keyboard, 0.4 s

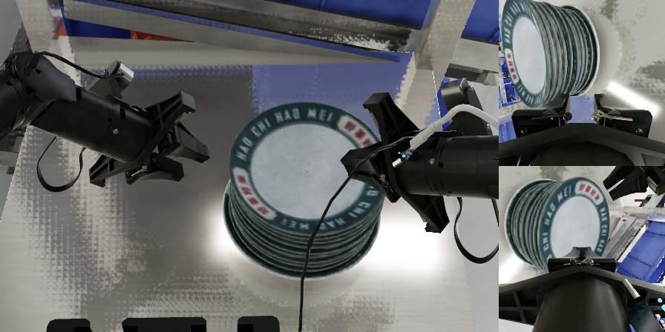R 143 580 413, -57 67 48, -51 -74 44, 0. L -52 639 455, 69 71 14, -69 71 -16, 30. Camera 762, 3 82 57, 100 -4 0

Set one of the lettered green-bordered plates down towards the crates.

R> d1 w1 L> d1 r2 x1
